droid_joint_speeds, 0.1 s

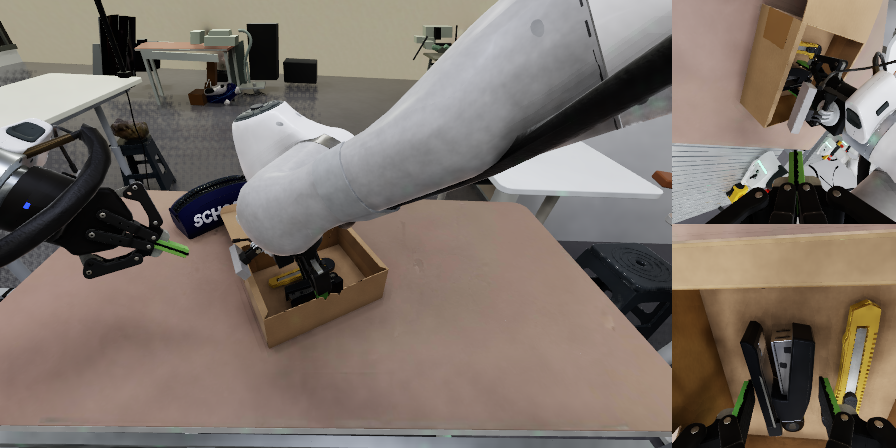R joints 43 24 8 -103 -13 118 -59, 405 38 31, 0 -19 -98, 87 48 -9, 62. L joints -23 -53 15 -170 -49 132 -24, 317 219 203, 19 -76 -62, 64 -38 66, 0. Camera 28 15 484, 78 -3 -62, 0 -100 4

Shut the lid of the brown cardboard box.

[0.00, -0.01, 0.00, -0.02, -0.01, 0.01, 0.00, 0.28, 0.00, 0.00, 0.00, 0.00, 0.00, 0.00, 0.00, 1.00]
